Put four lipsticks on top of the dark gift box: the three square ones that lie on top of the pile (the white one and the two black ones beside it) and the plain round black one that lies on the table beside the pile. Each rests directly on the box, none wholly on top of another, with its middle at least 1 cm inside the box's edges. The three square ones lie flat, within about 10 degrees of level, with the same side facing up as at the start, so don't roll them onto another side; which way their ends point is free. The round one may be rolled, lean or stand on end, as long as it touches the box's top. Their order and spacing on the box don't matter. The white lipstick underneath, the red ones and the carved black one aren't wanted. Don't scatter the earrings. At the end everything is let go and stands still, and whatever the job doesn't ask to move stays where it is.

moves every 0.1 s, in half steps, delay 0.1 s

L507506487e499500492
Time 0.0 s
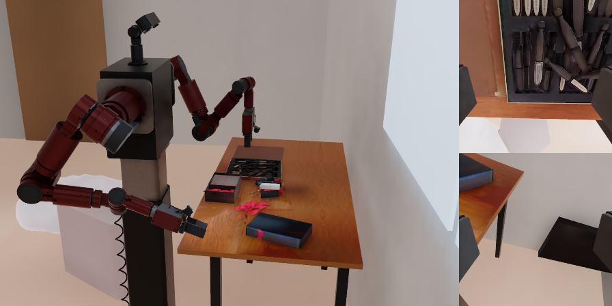C520 R480686587593535490501470405077e346657602 L518689801500600499488499401077e473667807

L521518450502496496500e499504472
L537532400505494489500e497506448
L547540359504496483500e495504428
L547534327502496478500e492500414
L542518307501500470500e489494409
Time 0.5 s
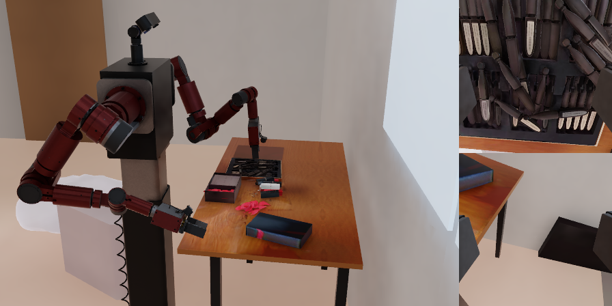C520 R480686587593535490501470405077e346657602 L529697772514599502494503400078e472667794

L531500302497504464500e485490411
L518482315493508465500e484488421
L508474353493508471500e486486437
L501480409494504482500e490490463
L499492466497502494500e497496486
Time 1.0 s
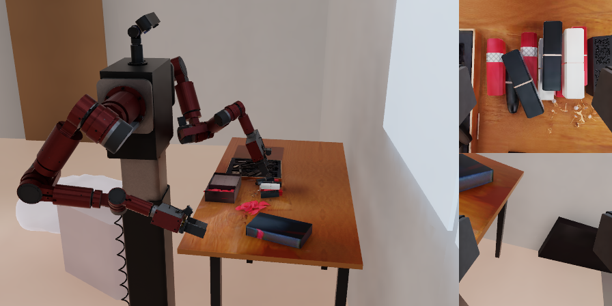C520 R480686587593535490501470405077e346657602 L535693730542591496491500400078e469665777

L500500496
L500500500
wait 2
L496506504498494502500e498500496
L487522513497474510500e491500487
L474538519496456518500e485496473
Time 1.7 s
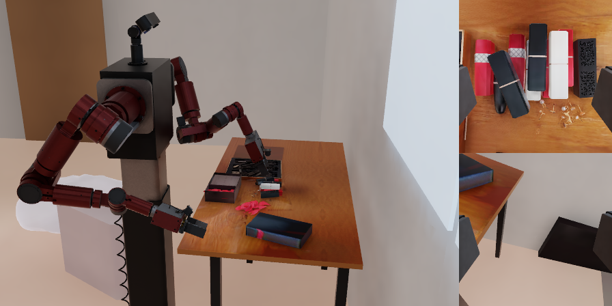C520 R480686587593535490501470405077e346657602 L534695731539592499500499400078e467665774

L464542518496450522500e481496470
L463538516498456520500e483494471
L475524508501472512500e488496481
L488510501501490506500e495498492
hold
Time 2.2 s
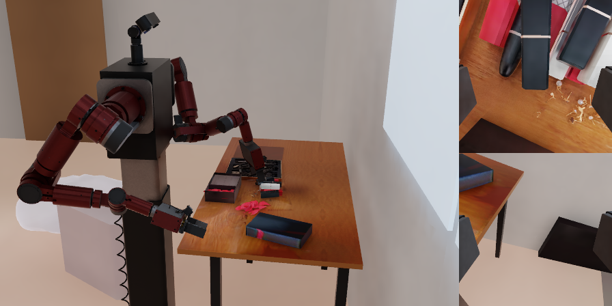C520 R480686587593535490501470405077e346657602 L527703734524597508532500405078e464664769

hold
hold
hold
L500502500500500500460
L500502500500500500460
L500506500500500500468
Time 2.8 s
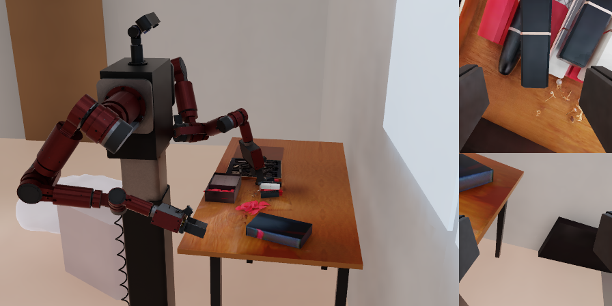C520 R480686587593535490501470405077e346657602 L527703734524597508532500405042e465664769

L500508500500500500486e512504519
L498510502500500500495e514504523
L503508506
L500508502
L500506500
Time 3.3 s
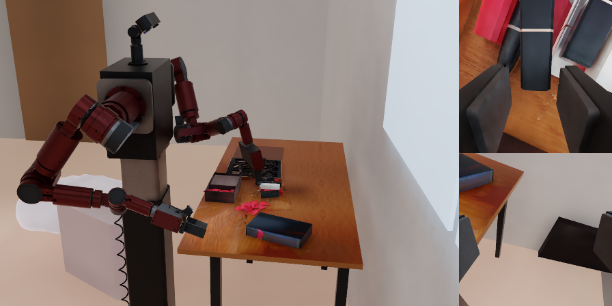C520 R480686587593535490501470405077e346657602 L526705734524597508532500405030e466665772

L500506500
L500506500500502500500e510502515
L500506500e512502517
L502506504
L500506502
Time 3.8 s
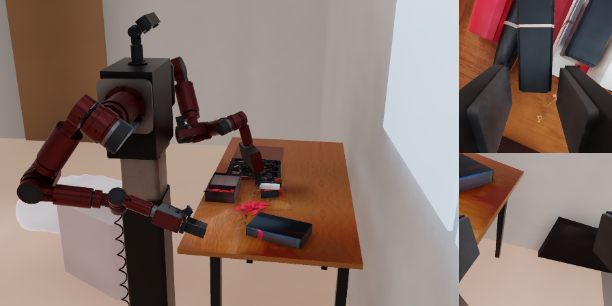C520 R480686587593535490501470405077e346657602 L526706734524597508531500405029e467665774

L500504500
L500504500
L500506500
L500506500e509500511
L500506500e509500513
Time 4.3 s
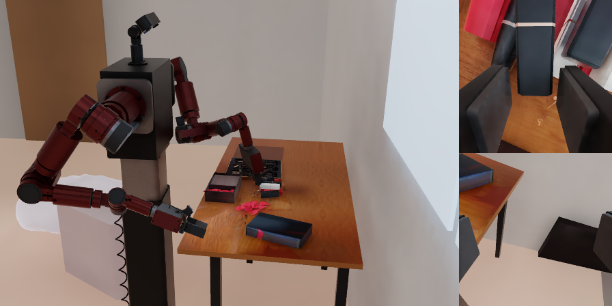C520 R480686587593535490501470405077e346657602 L526708734524597508531500405029e467665774

L502504504
L500504502
L500506500
L500504500
hold
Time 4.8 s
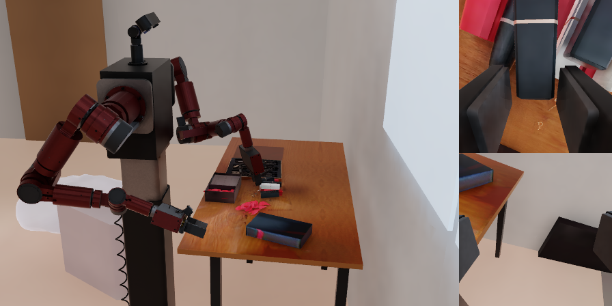C520 R480686587593535490501470405077e346657602 L527709734524597508531500405029e468665776

hold
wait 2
L500502500500500500483
L500500500500500500483
L500500500500500500492
L500500500500500500492
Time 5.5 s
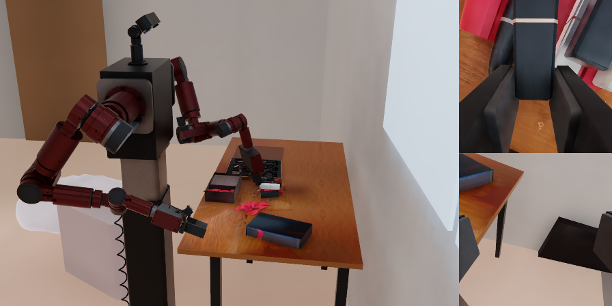C520 R480686587593535490501470405077e346657602 L527709734524597508531500405020e468665776

L500500500500500500492
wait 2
L500486500
L500472500
L500452498
L500438498
L504464496
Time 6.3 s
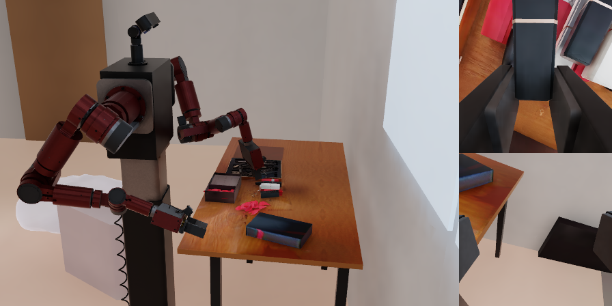C520 R480686587593535490501470405077e346657602 L526700735524597508531501405020e469664774

L504492496
hold
hold
L500498498500504500490e500500500
L499498488500512502490e502496498
L495498474500522502490e503494494
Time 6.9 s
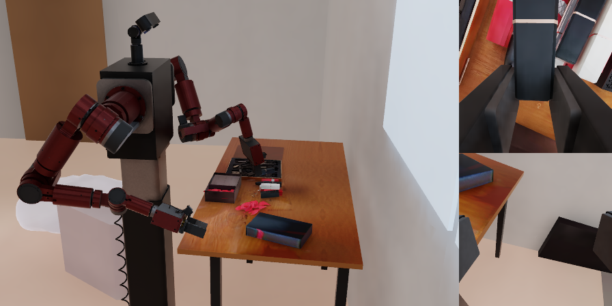C520 R480686587593535490501470405077e346657602 L526698733524597507527500404020e471662773

L492494463500534502490e505492491
L490492455500544504490e507488491
L489492449500550504490e509486489
L484490443500556504490e509484487
L480488440498560502490e509484485
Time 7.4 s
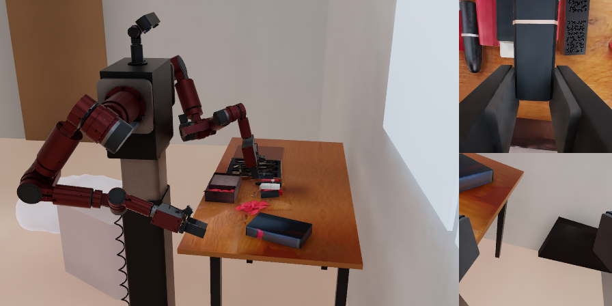C520 R480686587593535490501470405077e346657602 L523697720521598497483501402020e472659770

L478486436498564502490e509482485
L476486436500566502490e509480485
L474484438498564498490e509480485
L470484441496562498490e507484487
L471486447498560498490e507482487
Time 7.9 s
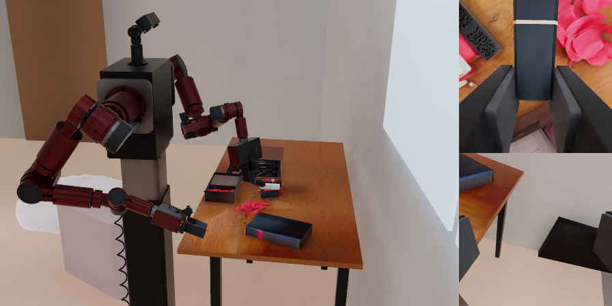C520 R480686587593535490501470405077e346657602 L515693703514598483428499431020e475654767

L471486451498554496490e507482487
L474486456498550496490e505484489
L476488464498544498490e505486489
L479490472496534498490e503490494
L486492479498524496490e502494496
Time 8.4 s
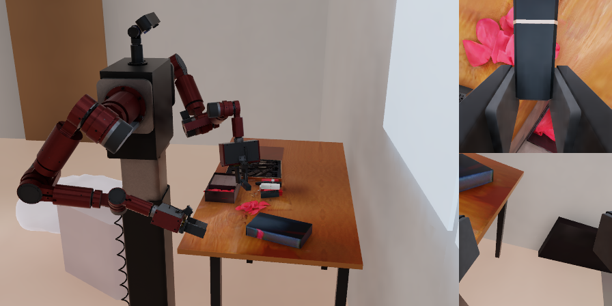C520 R480686587593535490501470405077e346657602 L508690692507597476405499469020e476650764

L493496489500514498490e502496496
L496498496e500498498
hold
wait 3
R504500502504502500500e504504500
R516500502514506499500e514516499
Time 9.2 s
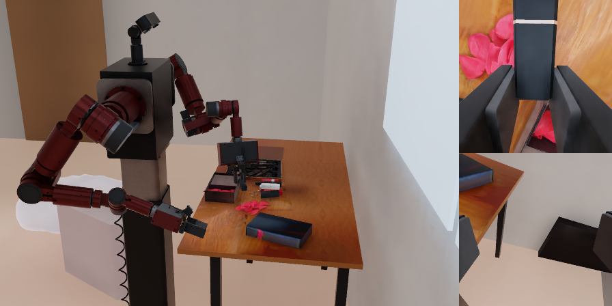C520 R480686587593535489500471404077e348659601 L507690690506597475403500475020e476649763

R533500509526508495500e530532497
R550498517536512495500e546544496
R563500526546512496500e564554494
R576496543556510497500e580560492
R586492558560510500500e596562491
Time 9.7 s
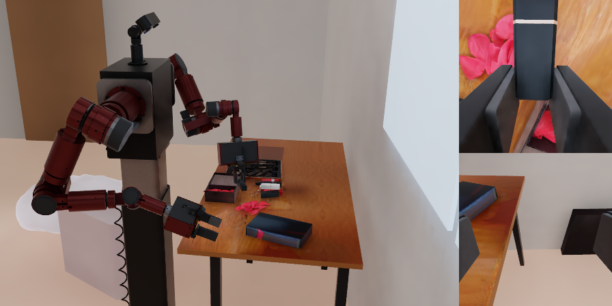C520 R494687593593537493489511401077e362669600 L507690690506597475403500475020e476649763

R592482577562506500500e609558489
R592478596563500504500e621550488
R585472610561494512500e633542487
R576462623556488517500e641528486
R563454629546486518500e643514486
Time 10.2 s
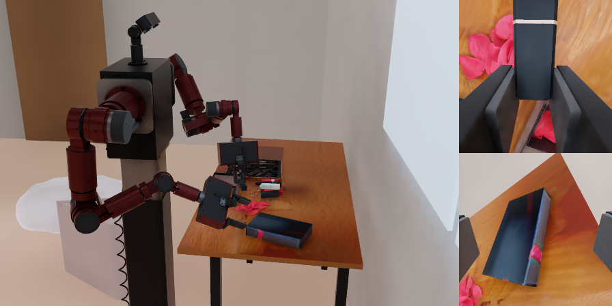C520 R516684621587545519483564425077e394681597 L507690690506597475403500475020e476649763

R546454624536484523500e644500488
R529454614527484526500e640486488
R516454599519484526500e634472489
R502462580508486525500e622464490
R494466559500490524500e608456492
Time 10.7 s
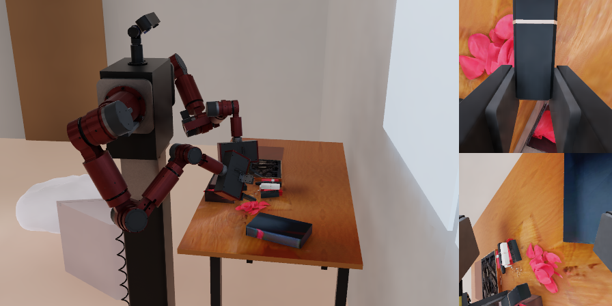C520 R520675651568560542472574439077e428678594 L507690690506597475403500475020e476649763

R492472543494492521500e594454493
R491478527492494517500e578456494
R491482513491498513500e560462494
R494488505491500509500e542470496
R496492502494500505500e524482498
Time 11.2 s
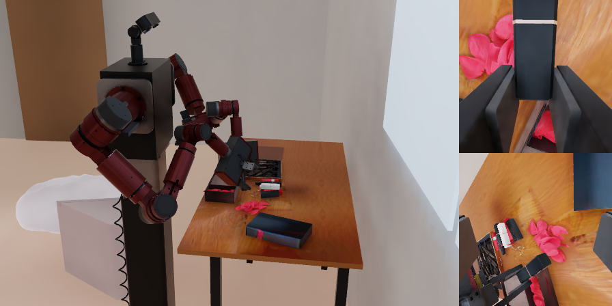C520 R517671658555574540463564433077e448668593 L507690690506597475403500475020e476649763

R500494502e508494499
hold
hold
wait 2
R500506504502500504500e502500500
R503522512503504514500e509494505
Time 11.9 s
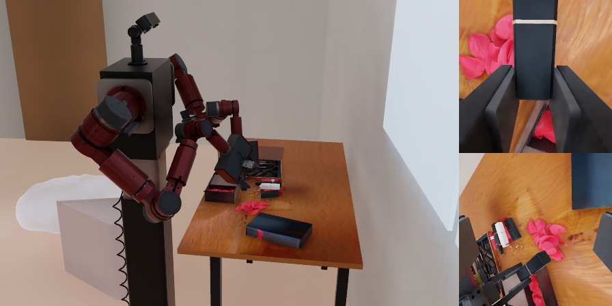C520 R517671658553575540462563432077e451665594 L507690690506597475403500475020e476649763

R504540520505508528500e519486512
R503552530508512539500e526480520
R499558534511518547500e532474523
R496556537511522553500e535470525
R489548535512524557500e537466529
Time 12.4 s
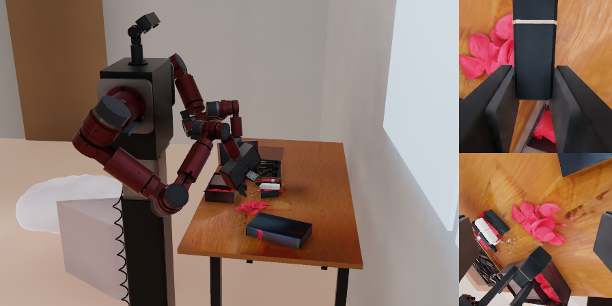C520 R516686666526588541430546445077e457660598 L507690690506597475403500475020e476649763

R486536538512528557500e535464529
R485526536509530555500e533464529
R485516532507526550500e527466526
R487506527506524542500e522470522
R490500519505518530500e515478515
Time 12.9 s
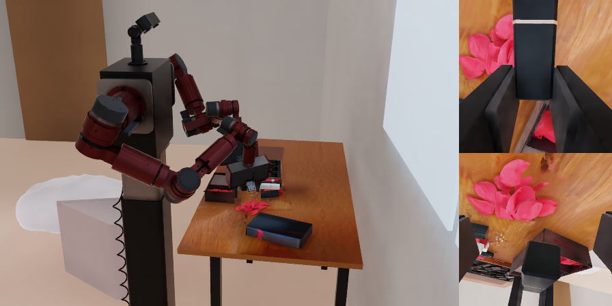C520 R512693675492588547405507471077e465652604 L507690690506597475403500475020e476649763

R495498511502510516500e509488509
R498500504501504506500e502496504
hold
hold
hold
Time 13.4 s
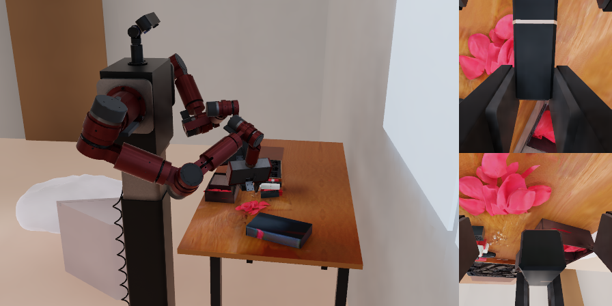C520 R511692677488587548403500475077e467649607 L507690690506597475403500475020e476649763

hold
R497492512
R494484523
R494482523
R494486521
R497492510
hold
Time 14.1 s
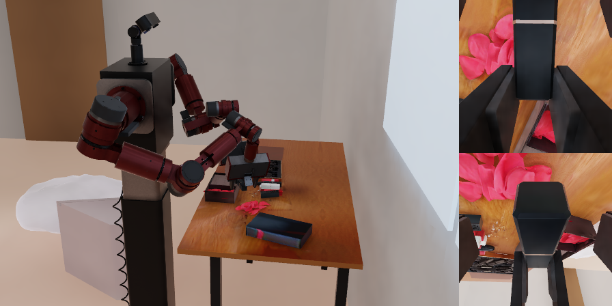C520 R510689681487587549403500475077e467648609 L507690690506597475403500475020e476649763

Re497506508
Re497506508
R498500504
hold
hold
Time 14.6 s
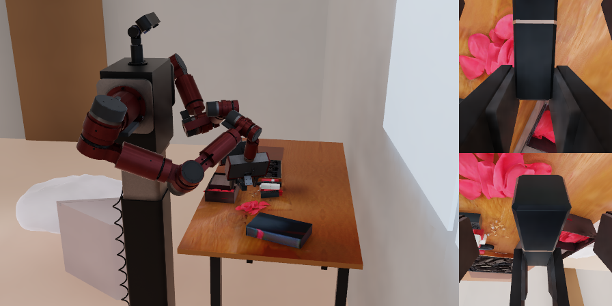C520 R509689682487586549403500475077e467649610 L507690690506597475403500475020e476649763

hold
R500500500500500500460
R500500500500500500460
R500500500500500500460
R500500500500500500469
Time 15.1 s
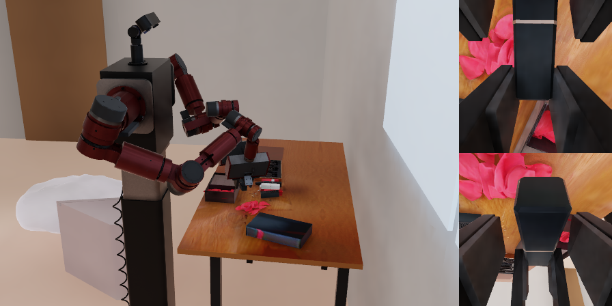C520 R510689681488587549403500475028e467649610 L507690690506597475403500475020e476649763

R500500500500500500484
R500500500500500500492
R500500500500500500492
R500500500500500500492
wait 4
L500500500500500500538
L500500500500500500538
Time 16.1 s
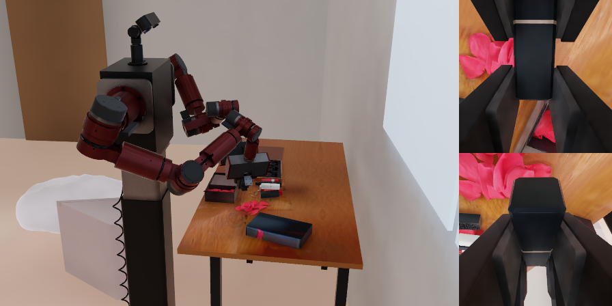C520 R509689681487587548403500475020e467649610 L507690691506597475403500475034e476649763

L500500500500500500523
hold
hold
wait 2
L499492508
L496482517
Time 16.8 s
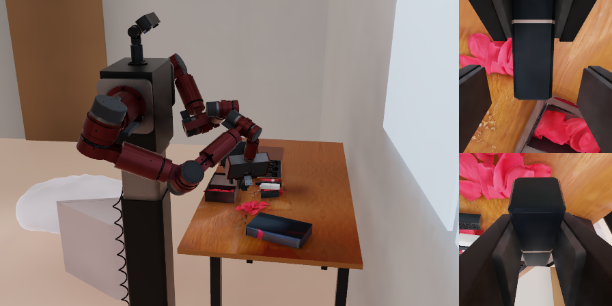C520 R509689681487587548403500475020e467649610 L507689691506597475403500476057e476649764

L494470525
L493460531
L498476518
L500494502
L500500500
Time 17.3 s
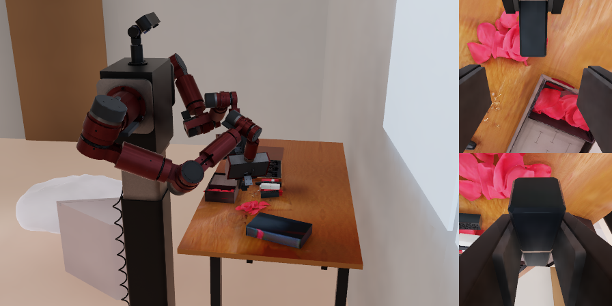C520 R509689681487587548403500475020e467649608 L506683696506597475403500475057e477650765

hold
R532508479500516500490e501500488
R607530419498556502490e504500457
R675552338498596504490e503498425
R693558272498610502490e499498412
R657548258498600498490e494496418
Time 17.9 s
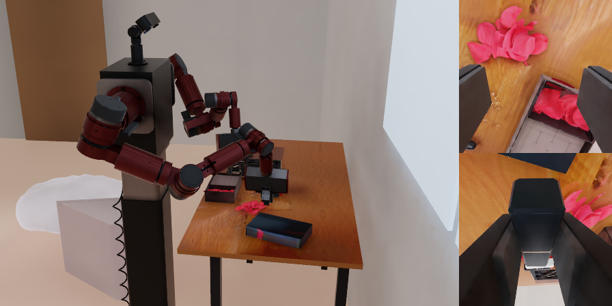C520 R543698650517587547407499537020e467649599 L506683696506597475403500475057e477650765

R592526326500564498490e492498442
R529510429500522500490e498498478
R505500487
hold
hold
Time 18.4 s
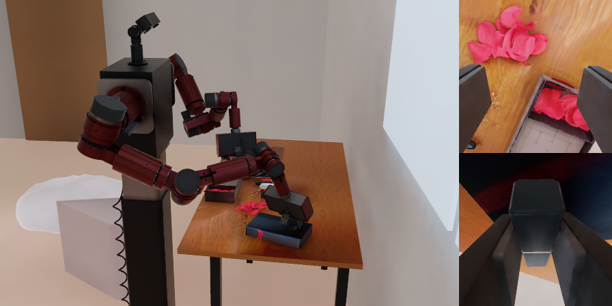C520 R554702629531586540421500561020e466648590 L506683696506597475403500475057e477650766

hold
L506502503500494500500e500502502
L519510510500480502500e498506504
L536518519500464502500e497510506
L549528529500450502500e497512510
L556536541500440504500e495516513
L561540552502434504500e493516513
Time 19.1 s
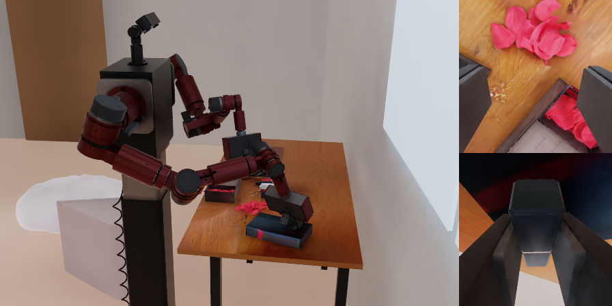C520 R554701629531586540421500561020e466648590 L517688703514597479421498439057e476653767

L562542558502430502500e493516513
L558542563500428500500e493518513
L553542565502434500500e493516513
L544540562502442500500e493514511
L533532555502450498500e493514511
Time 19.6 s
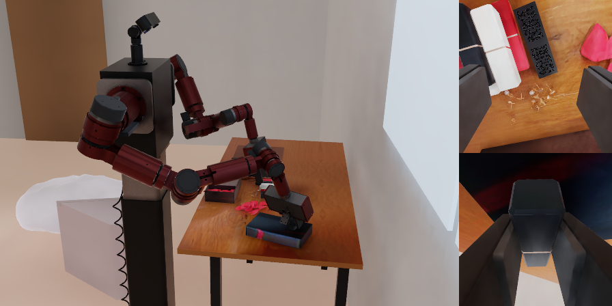C520 R554701629531586540421500561020e466648590 L533699719524597493475499403057e475656771

L522526544502464498500e495510509
L512516525500480498500e497506506
L505506508500492500500e498502502
hold
hold
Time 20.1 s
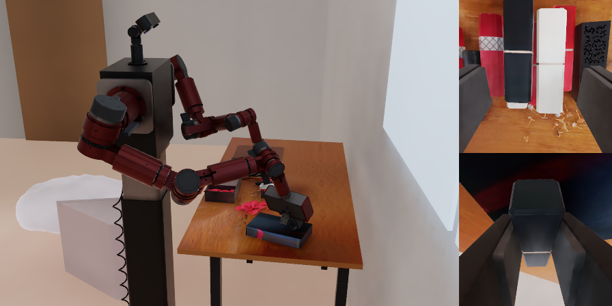C520 R554701629531586540421500561020e466648590 L536702725526597498493500400057e474658772

hold
hold
R500502500 L500506500
R500504500 L500510502
R500506500 L498510502
R500506500 L498508500
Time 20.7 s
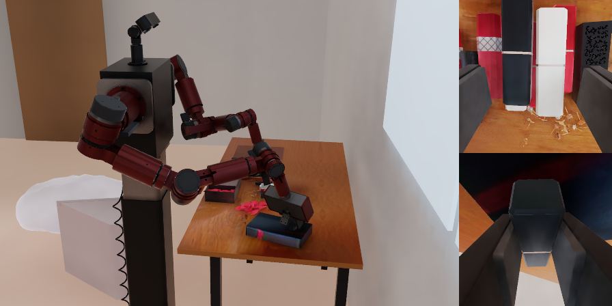C520 R554702628531586540421500562020e466648590 L536704725526597498493500400057e474658772

R498504500 L500508500
R498504500 L500508502e511500515
L500508502e511500515
R500504500 L502506504
L500506500
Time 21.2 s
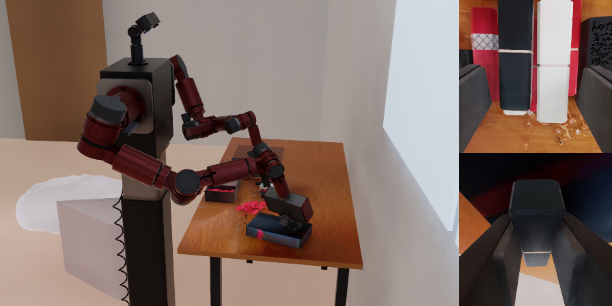C520 R554703629531586540421500562020e466648590 L536706725526597498493500400057e475659774

R500504500 L500506500
hold
L500504502
L500504500
R500504500 L498506500
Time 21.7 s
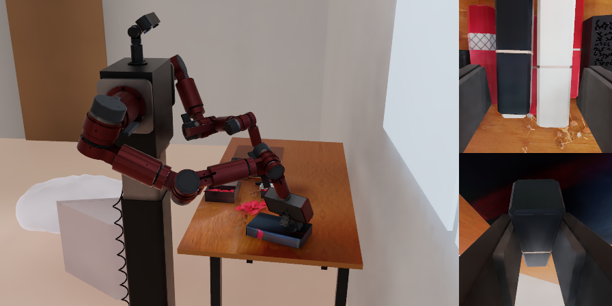C520 R554703628531586540421500562020e466649590 L536707726526597498493500400057e475659775

Re497508510 L498506500e509498511
Re497508510 L500506500e509498511
R499502506 L504504504
R500504498 L500504502
R500504496 L500504502
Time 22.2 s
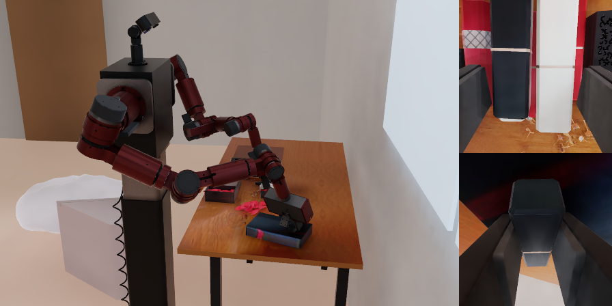C520 R554704629531586540421500561019e466649591 L536708725526597498493500400057e476659776

hold
hold
hold
hold
hold
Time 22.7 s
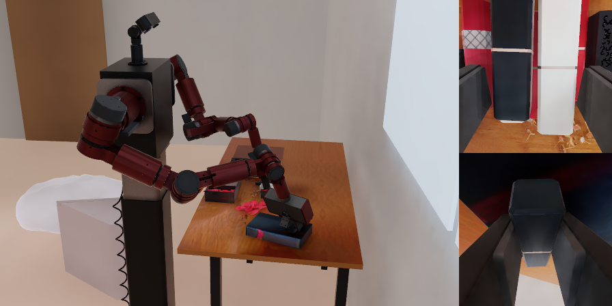C520 R554704628531586540421500562019e466649592 L536708726526597498493500400057e476659776

hold
hold
R500502500500500500540 L500500500500500500475
R500502500500500500540 L500500500500500500475
R500500502500500500540 L500500500500500500491
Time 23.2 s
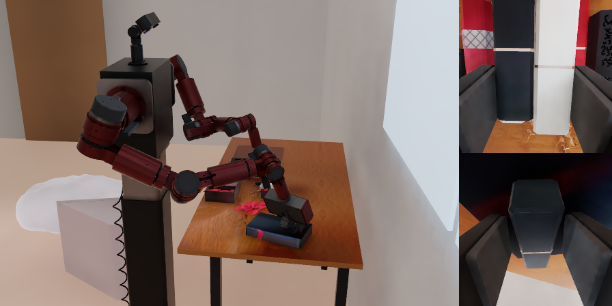C520 R554704628531586540421500562055e466649592 L536708726526597498493500400040e475659776

R500500502500500500521 L500500500500500500493
R500500500 L500500500500500500493
L500500500500500500493
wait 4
R500486500 L500486500
R500472500 L500472500
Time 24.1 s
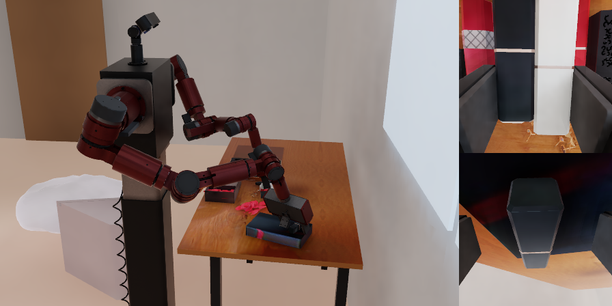C520 R554703629530587540421499561075e466649591 L536707726525597498493500400040e476658776

R502452500 L502452498
R502438500 L502438498
R504462498 L502462496
R504490498 L502490496
hold
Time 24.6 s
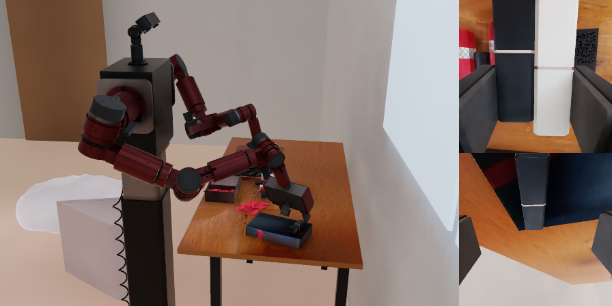C520 R554694629531586540421500562075e467647590 L536698726526597498493500400040e478656774

hold
L497498494500504500490e500500498
L490498483500514502490e500498496
L483496470500526502490e501496492
L476492456500538502490e499494488
L467490445500548502490e501490486
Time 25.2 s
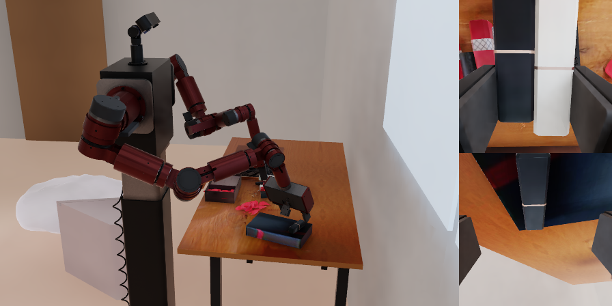C520 R554694629531586540421500562075e467647590 L532697719523597494473500404040e477655772

L460486440500554502490e500488484
L456484436500558502490e498488480
L451484434498562500490e498488480
L448484437498562500490e498488482
L446484443498558500490e498486482
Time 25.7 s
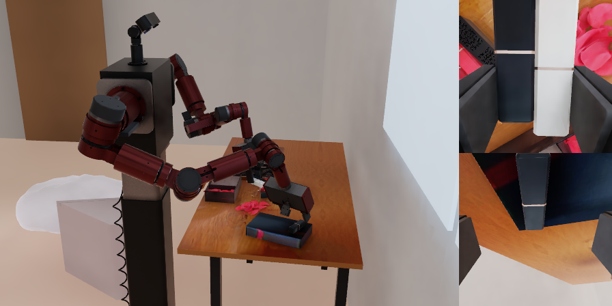C520 R554694629531586540421500562075e467647590 L519694702514597482424499435040e477652768

L451484449498556498490e498488482
L455484454498550496490e498488484
L460486464498540498490e499490488
L471490475498530498490e499492490
L485494485500516498490e499496494
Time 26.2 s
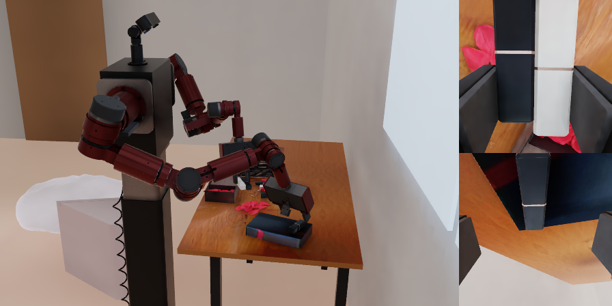C520 R554694629531586540421500562075e467647590 L508690691507597475404500473040e477649764

L493498495e500498498
hold
hold
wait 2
R484502526498490500500e499504508
R443506592498460502500e499510526
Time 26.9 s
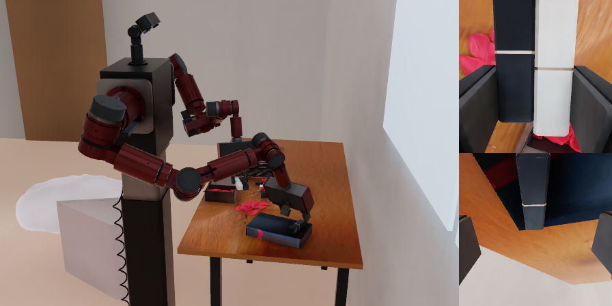C520 R553694630529587540419500559075e467647593 L507690690507597475403500475040e477649764

R393508657498426502500e497514549
R353504683498408500500e494518561
R334498675502406500500e490518563
R348494635504418500500e489514555
R401494580504448500500e494508537
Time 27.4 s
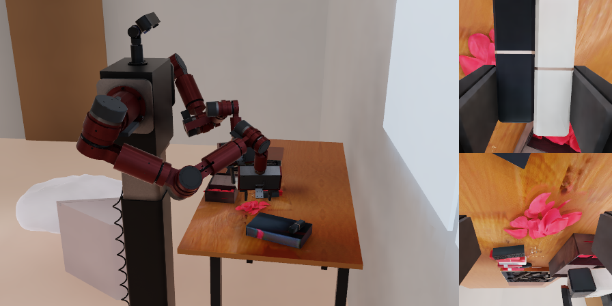C520 R515694672492587549401500483075e466650603 L507690690507597475403500475040e477649764

R465498532502482500500e497502514
R495500507
hold
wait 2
R496488517
R491478533
